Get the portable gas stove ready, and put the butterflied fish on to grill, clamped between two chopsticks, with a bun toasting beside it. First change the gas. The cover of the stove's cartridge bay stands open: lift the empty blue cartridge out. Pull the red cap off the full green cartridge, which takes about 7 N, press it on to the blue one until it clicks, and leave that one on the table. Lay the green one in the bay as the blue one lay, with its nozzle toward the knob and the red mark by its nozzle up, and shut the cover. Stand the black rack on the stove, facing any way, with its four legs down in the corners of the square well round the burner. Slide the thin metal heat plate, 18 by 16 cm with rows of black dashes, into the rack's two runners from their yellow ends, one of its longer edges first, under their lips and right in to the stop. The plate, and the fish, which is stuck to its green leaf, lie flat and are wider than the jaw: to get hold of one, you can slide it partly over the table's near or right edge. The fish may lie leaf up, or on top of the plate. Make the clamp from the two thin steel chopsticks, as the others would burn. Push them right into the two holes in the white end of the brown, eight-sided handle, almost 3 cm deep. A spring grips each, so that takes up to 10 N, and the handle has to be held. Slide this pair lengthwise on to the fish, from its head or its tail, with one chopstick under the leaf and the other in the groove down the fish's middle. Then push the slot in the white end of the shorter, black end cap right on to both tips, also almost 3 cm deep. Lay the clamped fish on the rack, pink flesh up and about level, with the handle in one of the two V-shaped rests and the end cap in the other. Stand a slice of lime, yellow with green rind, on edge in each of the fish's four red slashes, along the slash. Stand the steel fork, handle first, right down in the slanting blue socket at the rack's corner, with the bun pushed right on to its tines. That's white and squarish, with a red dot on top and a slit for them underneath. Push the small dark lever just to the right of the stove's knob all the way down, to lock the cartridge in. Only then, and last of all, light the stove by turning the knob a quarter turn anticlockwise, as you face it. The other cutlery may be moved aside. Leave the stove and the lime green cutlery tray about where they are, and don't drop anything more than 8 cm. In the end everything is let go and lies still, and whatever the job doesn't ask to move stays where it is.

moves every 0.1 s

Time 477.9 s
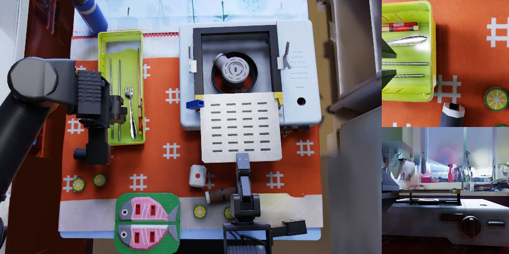C579 R526682269497500600501600500003e575637170 L448703293500600501400500495015e413622233

hold
R500501498
R500501498
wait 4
R500501514
R499501530
R500501527
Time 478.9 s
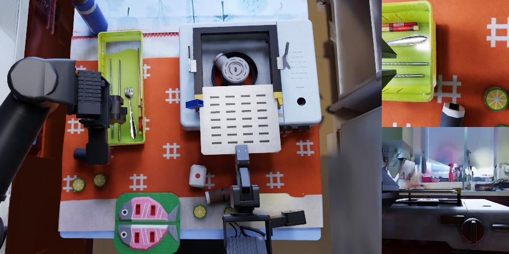C579 R526682274497500600501600500003e575638173 L448703293500600501400500495015e413622233

R500500527
R499501532
R500501526
R500501524
